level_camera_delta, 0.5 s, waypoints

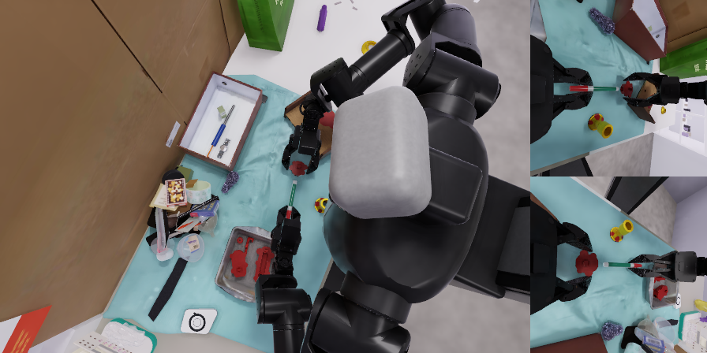R 109 1020 202, -12 82 -56, -98 0 20, 60. L 80 1017 73, 15 67 73, 98 0 -20, 13. Camera 1059, 0 98 18, 100 0 0

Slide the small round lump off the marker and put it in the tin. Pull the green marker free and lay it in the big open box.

R500499500500500500459 L464468505500500499487
